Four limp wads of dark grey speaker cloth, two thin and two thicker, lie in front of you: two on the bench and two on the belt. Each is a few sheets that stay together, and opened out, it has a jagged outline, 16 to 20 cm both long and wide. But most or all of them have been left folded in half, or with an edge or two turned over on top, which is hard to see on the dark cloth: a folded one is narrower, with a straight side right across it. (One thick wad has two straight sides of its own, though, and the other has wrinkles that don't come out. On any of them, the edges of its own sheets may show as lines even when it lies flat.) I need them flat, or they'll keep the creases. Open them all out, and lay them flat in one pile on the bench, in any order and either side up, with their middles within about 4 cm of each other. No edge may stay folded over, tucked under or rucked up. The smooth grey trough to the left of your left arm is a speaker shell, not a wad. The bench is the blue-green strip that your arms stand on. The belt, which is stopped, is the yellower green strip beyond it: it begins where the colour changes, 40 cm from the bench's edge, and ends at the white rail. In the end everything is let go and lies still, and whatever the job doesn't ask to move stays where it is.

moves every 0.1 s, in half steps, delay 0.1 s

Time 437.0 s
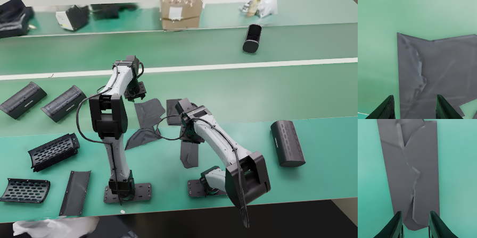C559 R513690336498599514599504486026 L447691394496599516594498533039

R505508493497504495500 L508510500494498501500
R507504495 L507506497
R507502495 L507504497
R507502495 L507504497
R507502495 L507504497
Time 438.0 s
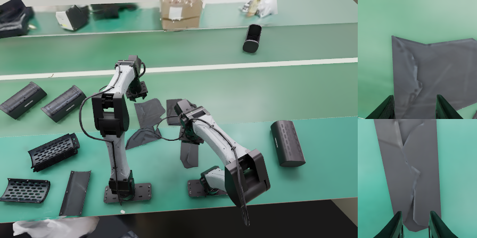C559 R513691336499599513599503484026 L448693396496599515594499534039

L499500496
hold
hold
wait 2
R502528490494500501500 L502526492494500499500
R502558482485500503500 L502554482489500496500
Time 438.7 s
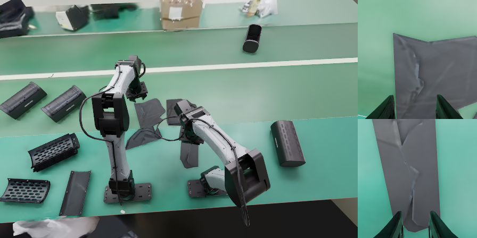C559 R513691336500599513599502484026 L448693395496599514594499534039

R499560484485500503500 L502560480487502495500
R492560490486500507500 L502576478483502493500
R484552499491500513500 L503574484485502491500
R484554497491502515500 L503570486488500489500
R484540501493500515500 L506556491494502491500
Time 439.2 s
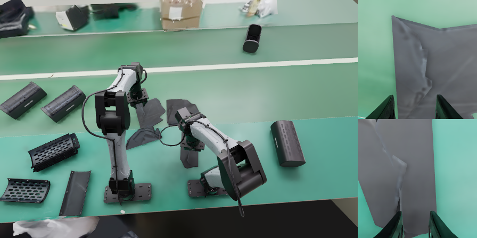C559 R516703331504600502599497484026 L448701391496600504594503534039

R482530507497498514500 L504546499500502492500
R482526511501498515500 L503540505502502492500
R484520509502498513495 L502532509504502493488
R484512507500498510495 L503526507504502493488
R484502509500498510500 L503520505504502493494
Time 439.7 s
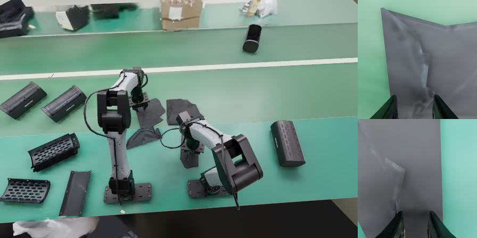C559 R516710330502600499598498483023 L448708389497600500594503534031

R487500506500498510500 L504518503502502492500
R487500506500498510500 L501514504502502492500
R487500506500498510500 L502514502501502494500
R489498504498498508494 L500514502501502494489
R493498503499498506494 L498512500501500496489
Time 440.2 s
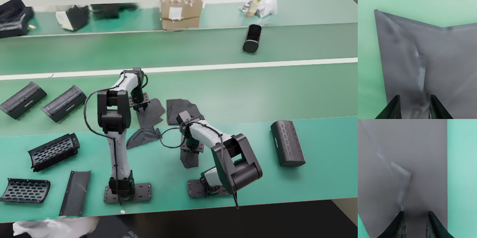C559 R515711331500600500599500483022 L449709390498600501594501533028

R496498501 L498506502500500498493
hold
hold
hold
R500498502500500498484 L502498502500500500484
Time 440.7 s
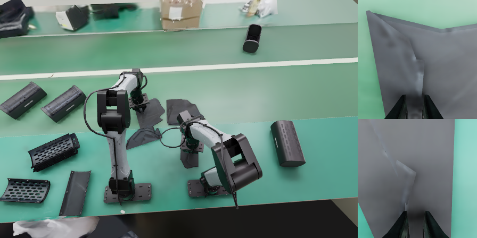C559 R514711330497600499599503484016 L449711390500600501594500533017

R500498502500500498484 L502498502500500500484
R500498502500500498492
R499498504502500500492 L500496502
R499498504502500500492 L500494502
R499498504 L500496502
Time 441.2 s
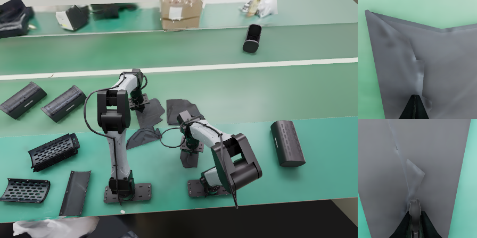C559 R514711330497600498599502484008 L449712390500600500594500533000

R502478502496500509492 L498478502502500492500
R504458503493498517492 L496460499501502484500
R504460499493498515492 L496462499501502486500
R502472490494494511492 L498470491498502489500
R500488480493494505492 L505478487497502493500
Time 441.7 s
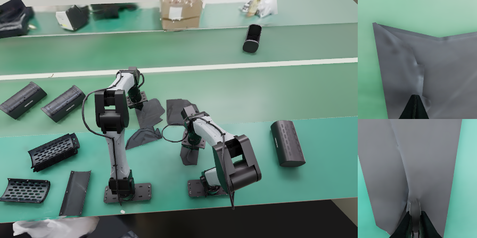C559 R514707333492600498598508482008 L448709392505600503594494533000

R502492480493496503492 L507482485497502495500
R501492484493498503492 L505482487
R503492484 L503482486
R502494488 L502482488
R502494492 L502482492
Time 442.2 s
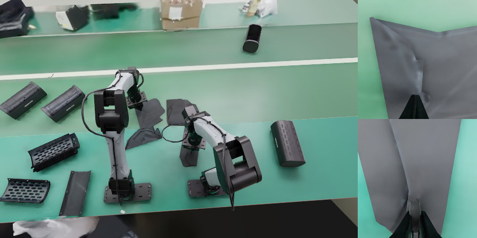C559 R514706331490599495598509484008 L448709390507600501594493533000

R501496496 L501482496
L500484500
L500486502
L500492502
hold
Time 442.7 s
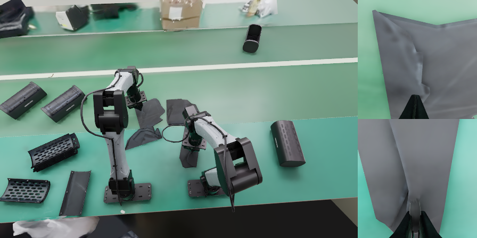C559 R514705331490599494598509484008 L448707390508600501594492533000

hold
hold
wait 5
R526488501498492508492 L500504498499498506520
R553476500496486520492 L500506498498498510520
R549476499497486518492 L498506498498496510515
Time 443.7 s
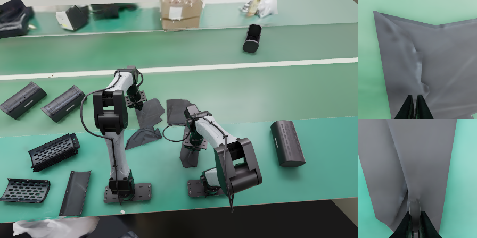C559 R517704331488599494598511483008 L448706390508600501594492533013

R551492490497474514492 L496510497498496512519
R552510482498464510492 L499512496497494516519
R550514483496470507492 L501512496497496514510
R547530481501470504492 L501524496498496512500
R544548482506470501492 L499534496498496510500
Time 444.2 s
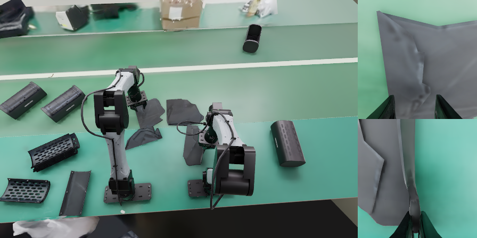C559 R529702332480598494598519490008 L448707390504600501594496534038

R534548482502476500492 L496532499498496508500
R522542484501482496492 L498522508503498507500
R509538485497486495492 L499516514505498507500
R501532486494488497492 L500516512503498507500
R497528485494492499530 L500516512503498507500
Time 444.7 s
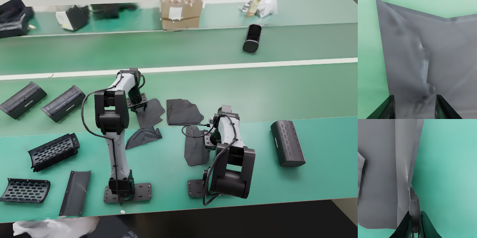C559 R535704332480598497598520499008 L448709388503600499594497534038

R495526485494494501530 L500516510503498507500
R495514485494494501522 L500516510503498507500
R496502489496496501500 L499516506
R487472491496496499500 L498514502
R479444492 L498514498
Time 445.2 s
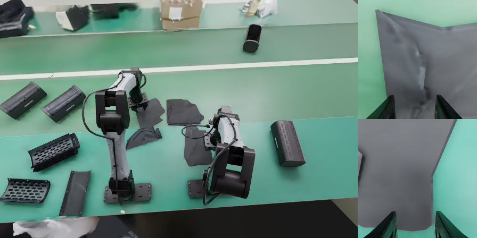C559 R535704331480598496598520501037 L448709390500600502594499535038

R476430495 L499512496
R471450494499516494500 L501512496
R464476485498532489500 L501508496
R452492486499542485500
R448496496504552480500
